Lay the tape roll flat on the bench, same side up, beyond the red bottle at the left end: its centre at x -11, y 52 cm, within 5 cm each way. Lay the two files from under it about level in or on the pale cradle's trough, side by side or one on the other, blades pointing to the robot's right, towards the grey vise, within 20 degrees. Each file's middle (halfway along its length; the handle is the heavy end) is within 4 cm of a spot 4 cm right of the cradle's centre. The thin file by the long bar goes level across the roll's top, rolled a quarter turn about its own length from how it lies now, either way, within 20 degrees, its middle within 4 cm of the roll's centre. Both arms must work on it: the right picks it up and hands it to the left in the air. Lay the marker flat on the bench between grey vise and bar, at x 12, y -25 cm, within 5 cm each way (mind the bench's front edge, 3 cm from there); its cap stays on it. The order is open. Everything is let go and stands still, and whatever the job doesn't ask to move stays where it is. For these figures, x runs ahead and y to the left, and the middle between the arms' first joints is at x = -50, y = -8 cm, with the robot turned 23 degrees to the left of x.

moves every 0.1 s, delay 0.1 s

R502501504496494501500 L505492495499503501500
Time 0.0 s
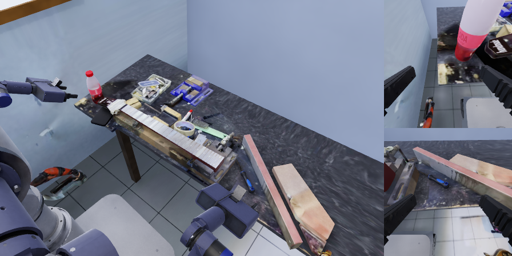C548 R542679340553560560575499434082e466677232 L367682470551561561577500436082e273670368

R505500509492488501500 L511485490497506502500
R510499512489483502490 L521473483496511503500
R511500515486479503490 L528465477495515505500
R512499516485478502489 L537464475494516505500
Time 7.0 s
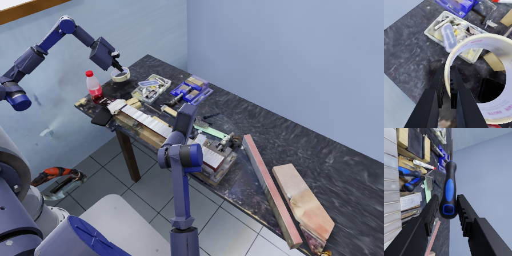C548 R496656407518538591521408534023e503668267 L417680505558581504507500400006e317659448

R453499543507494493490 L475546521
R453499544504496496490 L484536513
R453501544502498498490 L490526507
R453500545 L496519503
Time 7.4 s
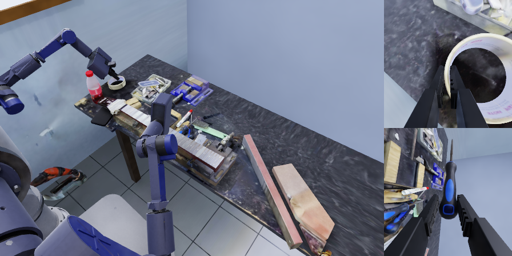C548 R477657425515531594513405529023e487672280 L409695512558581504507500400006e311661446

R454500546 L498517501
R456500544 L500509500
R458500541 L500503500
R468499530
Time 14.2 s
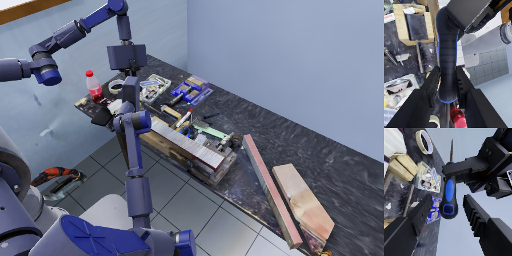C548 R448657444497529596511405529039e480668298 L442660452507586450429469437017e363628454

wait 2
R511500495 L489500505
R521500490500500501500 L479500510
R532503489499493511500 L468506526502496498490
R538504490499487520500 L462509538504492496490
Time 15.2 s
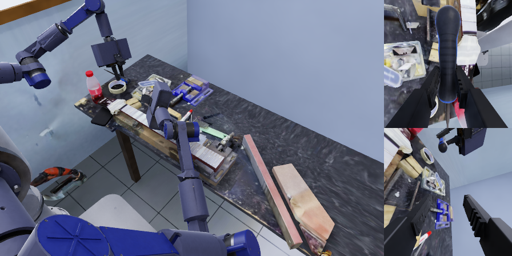C548 R462659439465525590534413537039e516653291 L426665472523590462438483423017e342639460

R528504499492499523495e511493494 L485514532505489496490
R532509496485503530495e497508490 L482518546508485493490
R519510494485507520500 L477529548508486494490
R512506495487512508500 L487519524504493497490
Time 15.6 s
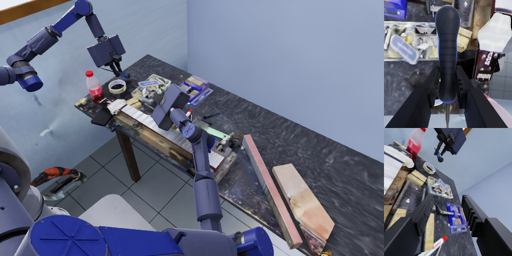C548 R472662438460527587562438548035e522648290 L419673490535590476453495412017e331643461

R509502494486514502500 L488521521503494498490
R510502495488513501500e496504502 L493514516502496498490
R514505494483519501500e481517509 L490524514501497499490
R515509490476526503500 L489533516502498499490
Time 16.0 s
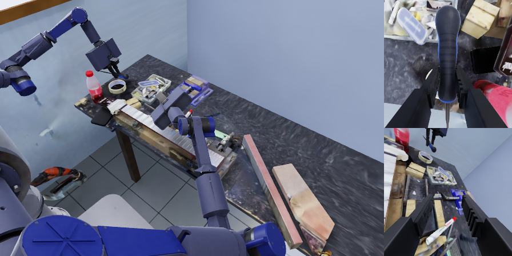C548 R478664435479546586576452544035e523645293 L416680496540590481458499409017e324647459

R514506490475527502500 L488535513
R513505490475527502500 L492527509
R512505489474527503500 L496514504
R512505489474527503500 L499504501
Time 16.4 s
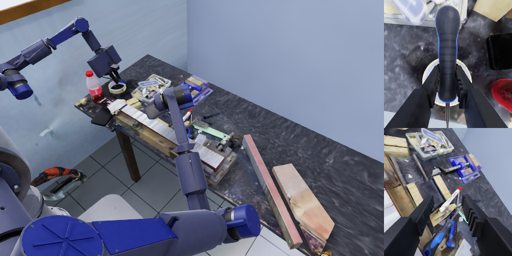C548 R484668429508577564592470524035e512644309 L412692500539590482459499409017e321650458

R511505490474527503500
R510504490474527504500e463473550
R510504489474527504500e462468547
R509505488474528504500
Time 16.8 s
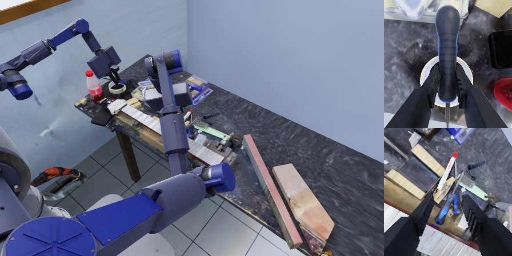C548 R490672424522595522598479494035e498631330 L412692500539590482459499409017e321650458

R508509489476526504500
R507513490477524505500
R503517495485516504500
R498519499494509504500
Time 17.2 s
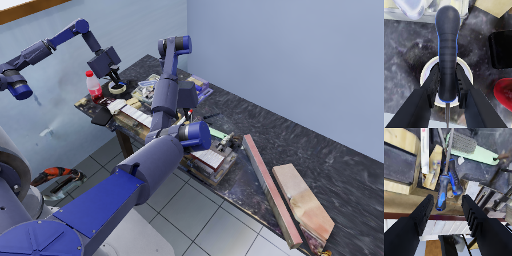C548 R493677421517597485592479468035e486615343 L412692500539590482459499409017e321650458

R498513500498504502500
R499503500
hold
hold
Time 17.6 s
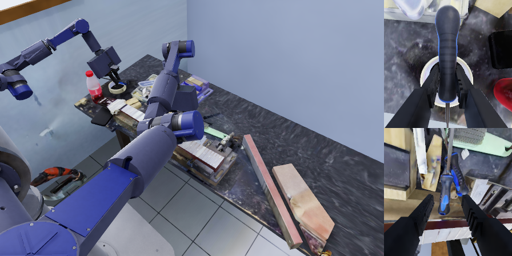C548 R493681420515597482592480465035e483611346 L412692500539590482459499409017e321650458

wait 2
R500507497500504500500 L499505501
R500515493500508500500 L498510501
R500521493500508500500 L498511502
R501524493500506500500 L499511502
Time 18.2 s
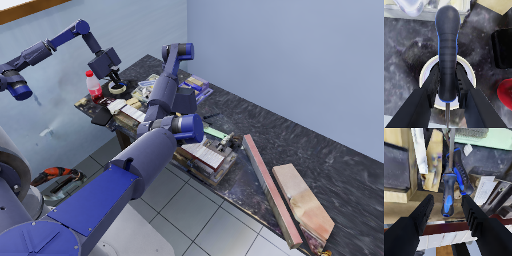C548 R492685419513597482588480458035e483613345 L412695501539590482459500409017e320650457

R501522495 L499507501
R502520497 L499502500
R501511499500500501465 L500500500500500500514
R500503500499500501465 L500500500500500500513
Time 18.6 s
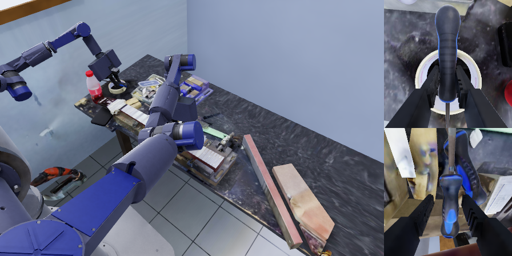C548 R493693417512597481587480455022e483616344 L411697501539590482459499409019e320651457

R499500500500500500478 L500500500500500500510
R499500500500500500479e499503499
R500501499500500500479
R500500500500500500479
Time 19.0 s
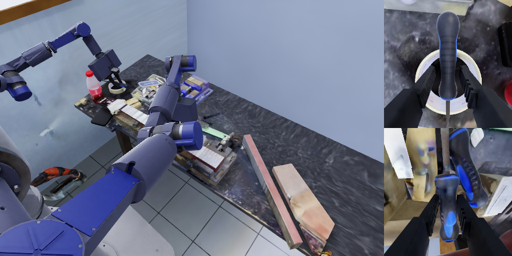C548 R493693418512597481587481455021e483616344 L411697501539590482459499409030e320651457

hold
hold
hold
hold
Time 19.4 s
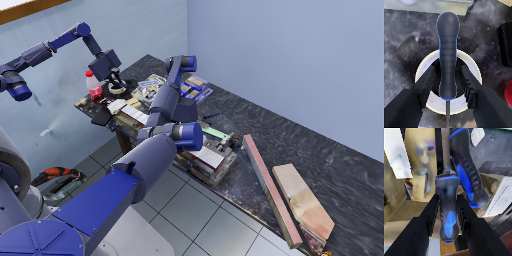C548 R493693418512597481587481455021e483617344 L411697501539590482459499409030e320650457

R505494506504500497490 L500488500
R510487512508500495490 L500476500
R506480515509509495490 L497463501
R501474516509519496490 L494455503
R492478513507528499490 L487449506500500499515
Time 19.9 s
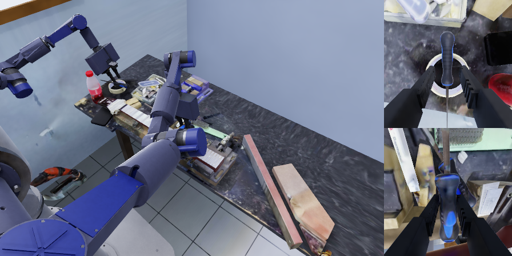C548 R496686423517598491578481440021e484618343 L410683501539590482459499409030e320647460

R485483511506534502490 L482447507500500499515
R482492510506536502490 L484459507500500500512
R482497511505536502490 L488471505500500500506
R482500510505536502490 L493485503
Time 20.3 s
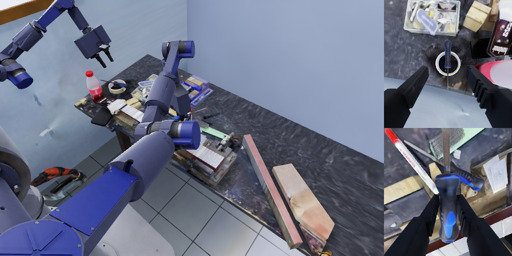C548 R489682427510599491535488407021e480613346 L404666504539590482459499409050e319642465

R482499511506536502490e487496505 L498496501
R482500510505536502490
R482500510505536502490
R482500511506536502490
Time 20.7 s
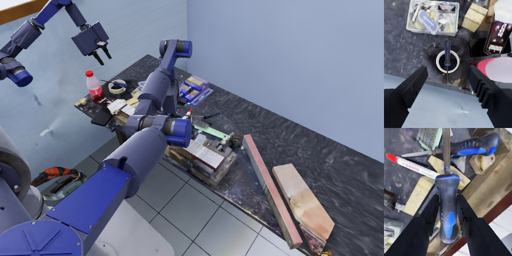C548 R482681432504600495480496402021e475612348 L403665504540590482459500409050e318641465

R483500511506536502490
R482501510505535502490
R483500510505534502490
R486505508504527502490
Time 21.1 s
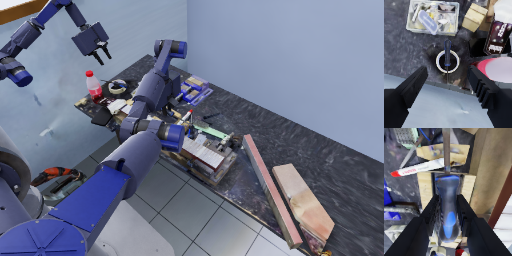C548 R475681436501600502431502427021e471615348 L403665504540590482459500409050e318641465

R490511505503519501490
R494516503502510501490
R498520501
R500513500
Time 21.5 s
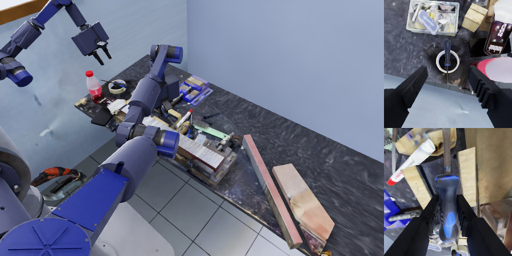C548 R472687438500600505420503440021e468617347 L403665504540590482459500409050e318641465

R500503500
R500500500
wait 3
R499500500500500500514
R499500500500500500508
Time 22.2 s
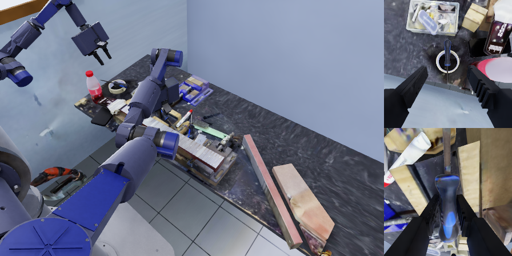C548 R472688438500600505420503440022e468618347 L403665504540590482459500409050e318641465

R500500500500500500505
hold
hold
hold
